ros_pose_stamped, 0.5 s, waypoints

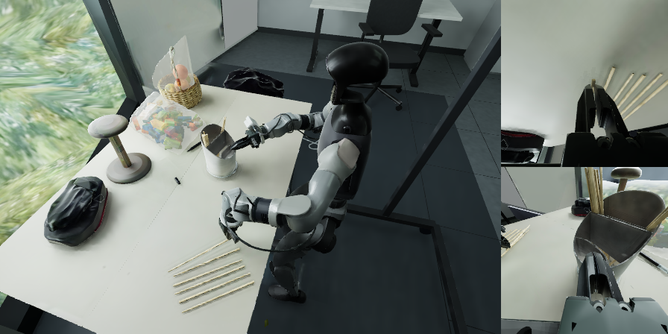R 346 1 118, 76 61 -23, 62 -78 0, 0. L 254 298 36, 10 9 -99, -75 67 -2, 3. Camera 77 655 757, 21 -66 -72, -95 -30 0
right_pose: {position: {x: 0.3463, y: 0.0010, z: 0.1180}, orientation: {x: -0.741, y: -0.259, z: -0.585, w: 0.204}}
right_gripper: {position: 0.0000}
left_pose: {position: {x: 0.2540, y: 0.2985, z: 0.0360}, orientation: {x: -0.409, y: 0.910, z: 0.020, w: 0.064}}
left_gripper: {position: 0.0028}

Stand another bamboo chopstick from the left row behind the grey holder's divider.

right_pose: {position: {x: 0.3456, y: -0.0010, z: 0.1103}, orientation: {x: -0.750, y: -0.257, z: -0.575, w: 0.201}}
left_pose: {position: {x: 0.2875, y: 0.1956, z: 0.1694}, orientation: {x: -0.568, y: 0.791, z: -0.225, w: 0.022}}
left_gripper: {position: 0.0000}
